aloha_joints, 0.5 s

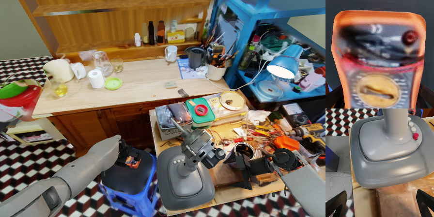R joints 16 -39 4 109 8 -8 77, 370 -220 173, 0 71 -71, 100 1 0, 89. L joints 29 35 -62 -59 -32 7 53, 537 278 -87, 4 -3 -100, -97 24 -4, 82. Torso joints -335. Base. Camera 160 58 863, 63 0 -78, 0 -100 0
[0.511, 0.607, -1.084, -1.027, -0.555, 0.125, 0.933, 0.91, 0.271, -0.684, 0.075, 1.907, 0.143, -0.141, 1.348, 0.99, -0.335, 0.000, 0.000, 0.000]

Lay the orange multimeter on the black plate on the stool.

[0.512, 0.588, -1.086, -0.986, -0.559, 0.111, 0.916, 1.00, 0.271, -0.684, 0.075, 1.907, 0.143, -0.141, 1.348, 1.00, -0.335, 0.000, 0.000, 0.000]
